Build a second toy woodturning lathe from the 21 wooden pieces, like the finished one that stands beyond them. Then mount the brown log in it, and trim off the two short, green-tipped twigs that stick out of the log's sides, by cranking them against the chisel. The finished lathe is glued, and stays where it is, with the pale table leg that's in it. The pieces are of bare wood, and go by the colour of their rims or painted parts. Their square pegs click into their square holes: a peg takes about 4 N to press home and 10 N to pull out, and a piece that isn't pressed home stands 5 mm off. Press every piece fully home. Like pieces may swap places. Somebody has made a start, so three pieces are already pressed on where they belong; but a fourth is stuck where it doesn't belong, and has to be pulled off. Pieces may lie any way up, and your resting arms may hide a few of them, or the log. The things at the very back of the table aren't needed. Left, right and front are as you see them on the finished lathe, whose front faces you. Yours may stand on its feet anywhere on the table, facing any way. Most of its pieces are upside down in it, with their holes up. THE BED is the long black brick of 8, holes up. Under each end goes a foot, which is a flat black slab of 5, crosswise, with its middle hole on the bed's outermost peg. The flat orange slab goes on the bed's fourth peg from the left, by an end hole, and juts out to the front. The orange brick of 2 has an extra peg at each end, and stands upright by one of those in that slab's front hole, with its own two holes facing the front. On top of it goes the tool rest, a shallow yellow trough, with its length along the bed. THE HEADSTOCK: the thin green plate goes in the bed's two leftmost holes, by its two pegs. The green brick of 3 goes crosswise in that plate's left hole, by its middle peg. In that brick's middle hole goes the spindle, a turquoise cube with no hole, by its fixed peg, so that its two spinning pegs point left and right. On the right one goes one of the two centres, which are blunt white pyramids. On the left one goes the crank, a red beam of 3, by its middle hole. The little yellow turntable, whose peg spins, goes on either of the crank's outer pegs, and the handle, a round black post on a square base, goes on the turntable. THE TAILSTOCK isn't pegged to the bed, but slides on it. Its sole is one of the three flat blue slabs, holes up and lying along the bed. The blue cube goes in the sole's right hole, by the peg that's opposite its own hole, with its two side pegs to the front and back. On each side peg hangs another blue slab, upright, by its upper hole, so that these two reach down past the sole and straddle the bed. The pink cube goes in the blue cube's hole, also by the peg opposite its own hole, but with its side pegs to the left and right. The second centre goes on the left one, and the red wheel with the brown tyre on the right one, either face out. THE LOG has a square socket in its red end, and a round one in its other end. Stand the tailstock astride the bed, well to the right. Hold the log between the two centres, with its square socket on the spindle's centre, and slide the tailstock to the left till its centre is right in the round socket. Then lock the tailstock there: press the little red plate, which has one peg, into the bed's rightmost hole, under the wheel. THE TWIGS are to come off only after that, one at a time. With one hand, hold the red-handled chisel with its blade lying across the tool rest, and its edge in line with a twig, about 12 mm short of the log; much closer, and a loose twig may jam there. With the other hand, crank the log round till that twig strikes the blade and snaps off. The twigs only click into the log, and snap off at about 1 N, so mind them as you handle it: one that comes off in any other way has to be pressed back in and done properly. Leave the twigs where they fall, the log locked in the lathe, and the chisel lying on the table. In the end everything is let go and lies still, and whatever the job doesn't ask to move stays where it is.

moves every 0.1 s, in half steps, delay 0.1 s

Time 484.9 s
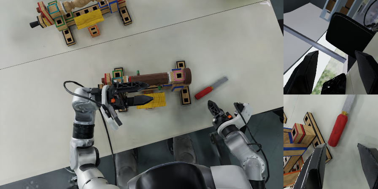C580 R561699280473561574569566471039e580673202 L508648280597478509523588458049e460676238

R506492493511458488500
R510494494510458486500
R512496495510460486500
R511494496512460484500
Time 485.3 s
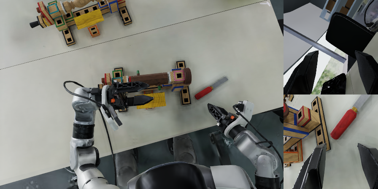C580 R561698279458559569578562495039e587668204 L508648280597478509523588458049e460676238

R513496497512460484500
R513496499512460484500
R514496501510460484500
R514494503512460484500
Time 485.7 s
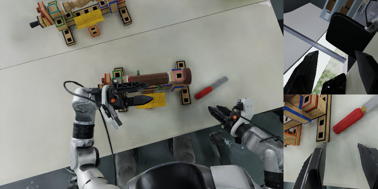C580 R561698278446559560581555520039e591664208 L508648280597478509523588458049e460676238

R514494503512460484500
R513494505512460484500
R511494507512460484500
R510494509512460484500
